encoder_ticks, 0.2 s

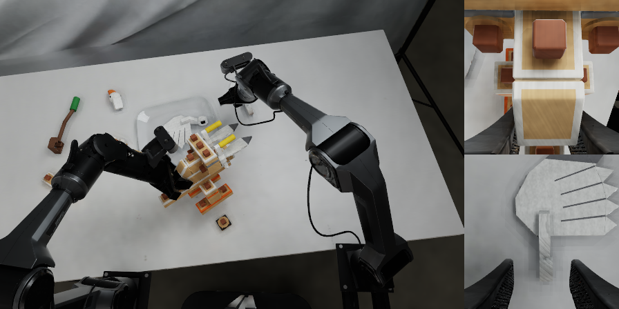R joints 29 130 -108 -13 53 21, 485 -68 91, 40 3 -92, 22 -97 7, 43. L joints -7 86 -52 -40 61 61, 232 112 153, -3 -57 -82, -82 -45 34, 31. Camera -20 -13 840, 40 1 -92, -11 -99 -6
2379,3527,824,1906,2648,2292,43,1964,3027,1452,1598,2747,2742,31

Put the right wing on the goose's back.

2368,3558,815,1902,2620,2274,36,1964,3027,1452,1598,2747,2742,0
